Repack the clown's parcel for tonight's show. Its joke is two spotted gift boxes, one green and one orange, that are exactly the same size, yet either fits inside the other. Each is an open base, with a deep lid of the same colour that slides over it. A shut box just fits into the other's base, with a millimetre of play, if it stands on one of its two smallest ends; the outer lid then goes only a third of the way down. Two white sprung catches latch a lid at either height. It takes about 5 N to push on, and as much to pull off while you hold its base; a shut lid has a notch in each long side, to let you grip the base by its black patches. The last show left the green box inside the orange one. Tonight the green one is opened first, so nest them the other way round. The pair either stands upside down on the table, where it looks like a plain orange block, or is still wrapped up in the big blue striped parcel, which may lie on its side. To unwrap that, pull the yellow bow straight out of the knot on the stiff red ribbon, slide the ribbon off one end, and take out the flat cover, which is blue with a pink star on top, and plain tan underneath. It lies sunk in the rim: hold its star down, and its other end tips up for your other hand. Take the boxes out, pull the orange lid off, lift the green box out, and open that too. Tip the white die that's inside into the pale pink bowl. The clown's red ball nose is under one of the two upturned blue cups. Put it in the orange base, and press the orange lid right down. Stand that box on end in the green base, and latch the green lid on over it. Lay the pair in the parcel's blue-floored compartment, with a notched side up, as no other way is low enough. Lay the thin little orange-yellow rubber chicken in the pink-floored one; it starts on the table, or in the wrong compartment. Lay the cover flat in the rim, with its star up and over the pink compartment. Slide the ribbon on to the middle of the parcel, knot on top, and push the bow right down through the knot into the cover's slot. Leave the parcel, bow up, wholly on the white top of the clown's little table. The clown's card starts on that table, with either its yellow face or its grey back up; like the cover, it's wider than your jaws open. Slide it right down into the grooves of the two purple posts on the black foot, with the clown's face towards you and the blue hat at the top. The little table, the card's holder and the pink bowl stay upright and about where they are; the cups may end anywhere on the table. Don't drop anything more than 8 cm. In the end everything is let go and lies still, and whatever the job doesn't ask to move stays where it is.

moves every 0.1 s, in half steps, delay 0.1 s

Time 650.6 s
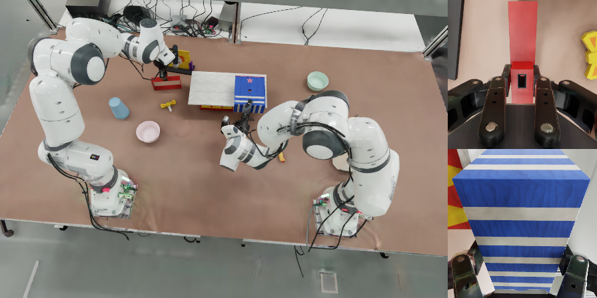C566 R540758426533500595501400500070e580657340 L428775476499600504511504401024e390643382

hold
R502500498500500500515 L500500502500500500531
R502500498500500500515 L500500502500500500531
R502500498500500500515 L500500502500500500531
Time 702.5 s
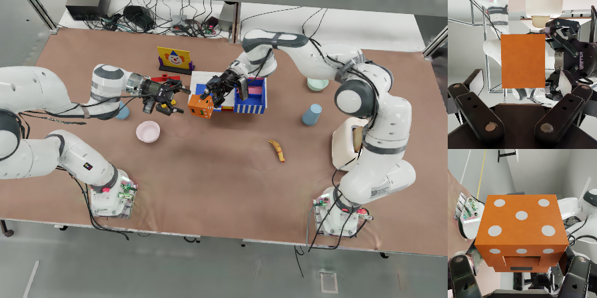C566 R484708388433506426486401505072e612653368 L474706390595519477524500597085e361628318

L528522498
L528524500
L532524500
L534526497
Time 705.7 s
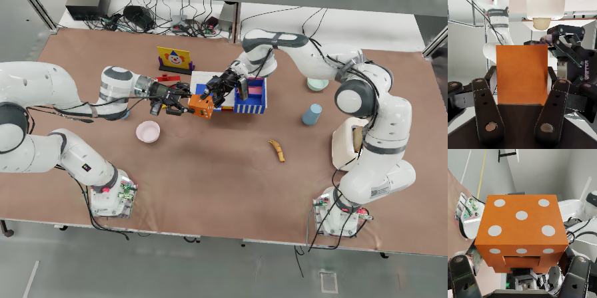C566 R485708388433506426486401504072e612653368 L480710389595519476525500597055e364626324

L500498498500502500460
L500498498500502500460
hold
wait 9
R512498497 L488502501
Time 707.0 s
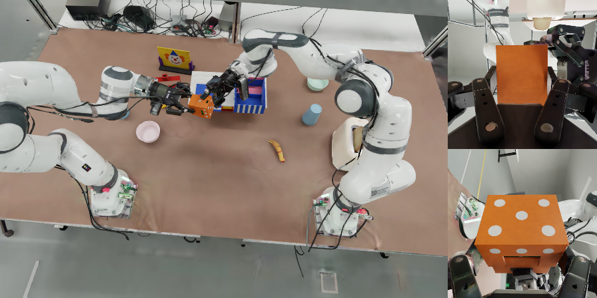C566 R485708388433506426486401505072e612653368 L480709389595519475525500597055e364626324

R524496494 L476504504
R534496493 L468506506
R539494491 L463508511
R544494493 L461508511
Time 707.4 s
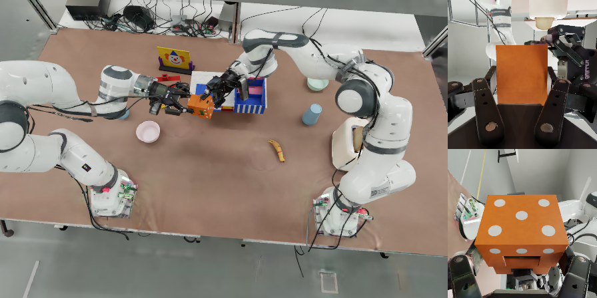C566 R485708388433506426486401505072e612652368 L479710389595519474527500596054e364626325

R538494493 L469506508
R533494491 L472504504
R529494490 L472506502
R529494488 L470506500
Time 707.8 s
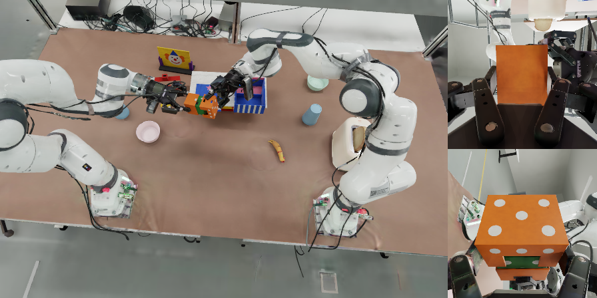C566 R489707388433507426484401505072e614650366 L476710391594519474527500596054e364626325

R529494490 L468506502
R525494492502500506490 L474506500
R520494495502500506490 L478504498
R516496495502500506490 L484504495
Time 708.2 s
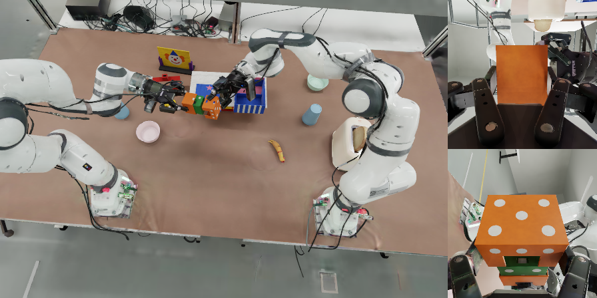C566 R492707387433507426484401505072e616649365 L474710392594520474527500596054e364626325

R512496495500500506490 L485504493
R512494495500500506490 L485504493
R512494497502500506490 L485504493
R512494497502500506490 L486504495
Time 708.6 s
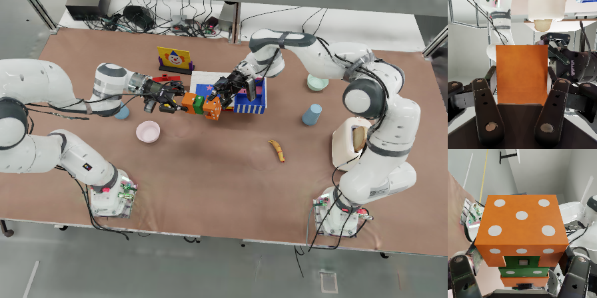C566 R492707386434507426484402505072e616648365 L473711392594519474527500596054e364626325

R510494497502500506490 L486504495
R510494497502500506490 L488502495
R510494497502500506490 L490500495
R510494499502500506490 L490500495
R512494499502500506490 L490500495
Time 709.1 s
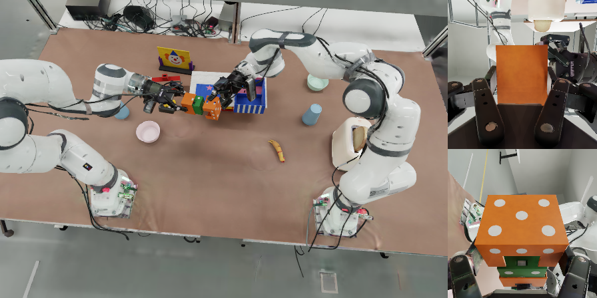C566 R492707386434507426484401505072e616648365 L473711392595519474527501596054e364626325

R510494499 L490500495
R510496499 L492498495
R508496499 L494496494
R508496497 L498494494
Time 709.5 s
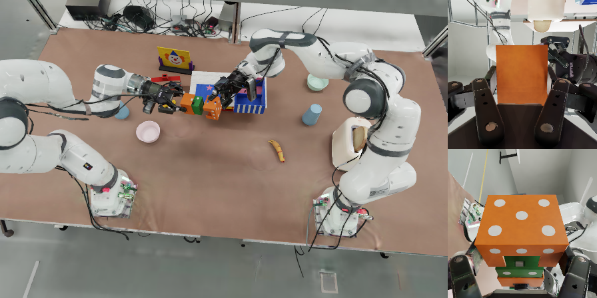C566 R492707386434507426484401505072e616648365 L472712392595519474526501597054e364626325

R508496499 L498494494
R508496499 L498492494
R508496499 L498492494
R508496499 L500492494
R508496499 L500492494
R506496500 L500492494
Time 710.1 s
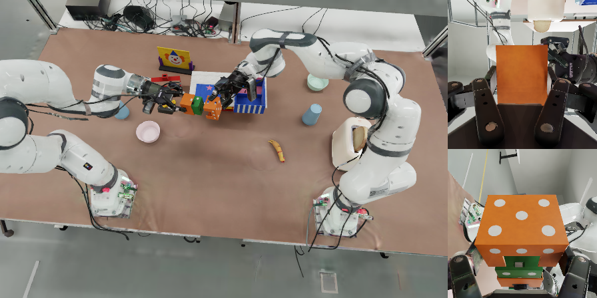C566 R493707386434507425485401504072e616648365 L472712392595519474526501597054e364626324

R504496500 L500492494
L500492494
L500492494
R496498502 L498492496
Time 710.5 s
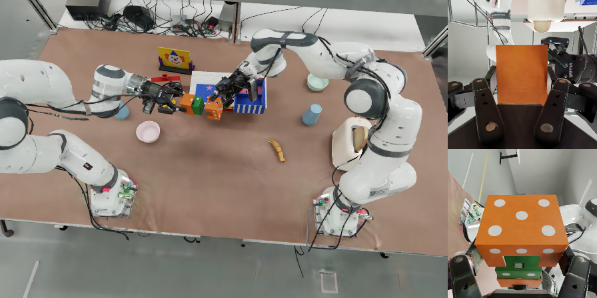C566 R494707386434507425486401504072e616647364 L472712392595519474526501597054e364626324

R496498502 L498492498
R496498502 L498494498
hold
hold
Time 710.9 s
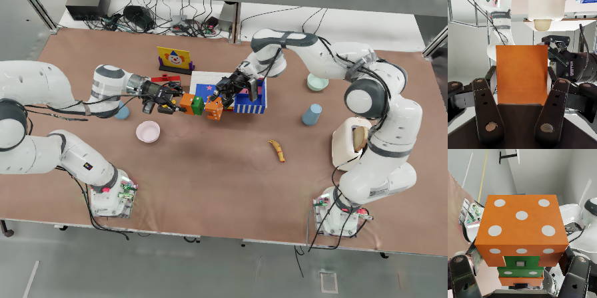C566 R494707386434507425486401504072e616647364 L472711391595519474526500596054e363626324

hold
hold
hold
hold
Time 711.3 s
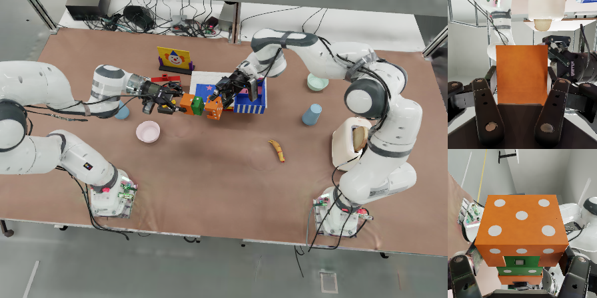C566 R494706386433506426486401504072e616647364 L472711391595519474526500596054e363626323

hold
hold
hold
hold
hold
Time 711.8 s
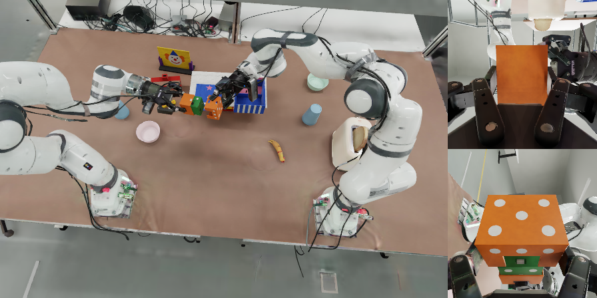C566 R493706386433506426486401504072e616647364 L472711391595519474526500596054e363627323

hold
hold
hold
hold
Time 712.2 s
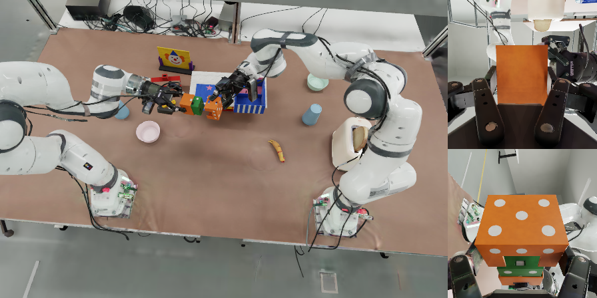C566 R493706386433506426486401504072e616647364 L472711391595519475526500597054e363627323

hold
R518506497508496503490
R533510491518492505490
R535522491533484506490
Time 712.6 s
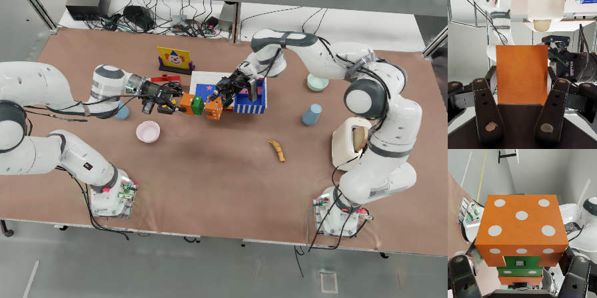C566 R494706386433506426488401503072e616647364 L472711391595519475526500597054e363627323

R531536490544478503490
R521542490550476502490
R512544495554474502490
R504548502556474504490
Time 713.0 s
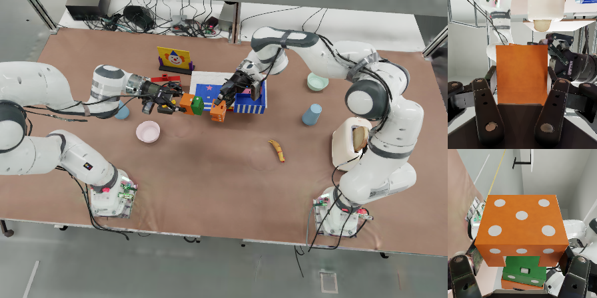C566 R498710384440517422493402484072e616646362 L472711391595519475526500597054e363627323

R500550506556474504490
R501552510556474504490
R501552512556474504490
R501552514556474504490
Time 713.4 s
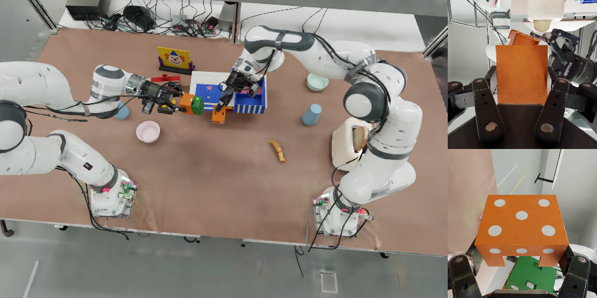C566 R498716383448535422500409459072e614645361 L472711391595519475526500597054e363627323

R503550514556474504490
R503550514557474506490
R505550516557474506490
R507550516558474504490
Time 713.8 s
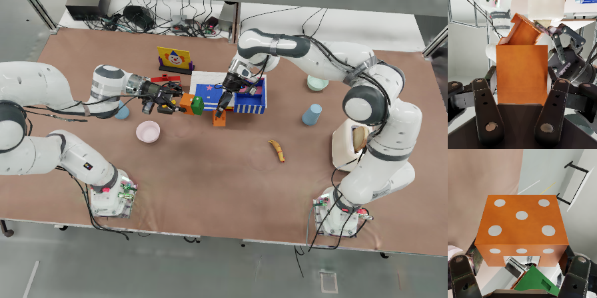C566 R498722383456553427510423438072e612644358 L472711391595519475526500597054e363627323

R509552513558474504490
R511552511558474504490
R515552509556474504490
R517552509556474504490
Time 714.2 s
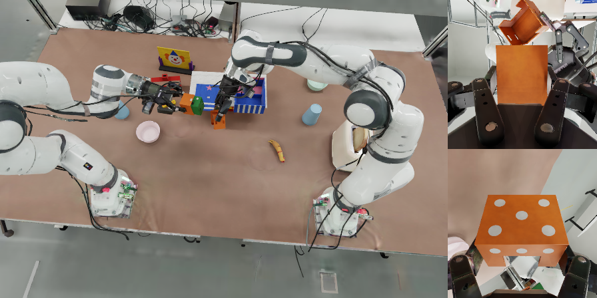C566 R497728384462569438522442422072e611642354 L472711391595519475526500597054e363627323

R517552509556474502490
R517552511558472502490
R517550509558472500490
R515546509554472500490
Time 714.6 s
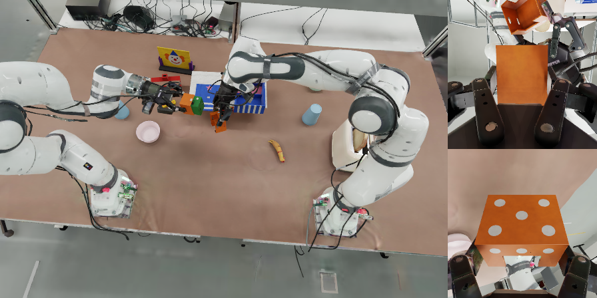C566 R497735385466582453534464413072e610639348 L472711391595519475526500597054e363627323

R515540509550476498490
R515534509542480499490
R513524509532486498490
R513520509528486498490
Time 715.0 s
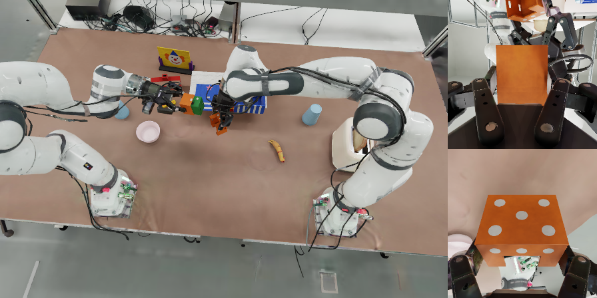C566 R498740385470590468543483411072e610637344 L472711391595519475526500597054e363627323

R511518513528486498490
R509520513530486498490
R507522512532484498490
R507518508526488498490
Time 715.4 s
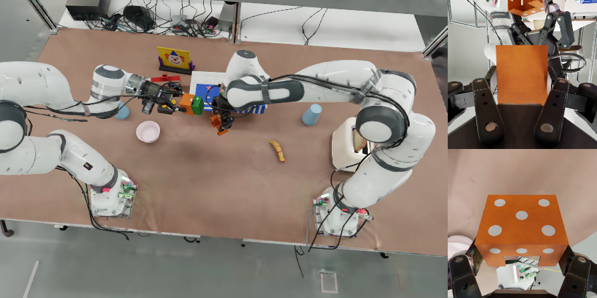C566 R499743385472593476548492413072e611636341 L472711391595519475526500597054e363627323

R504510506520490498490
R507504508514494497490
R505500510512494497490
R505500512510496497490
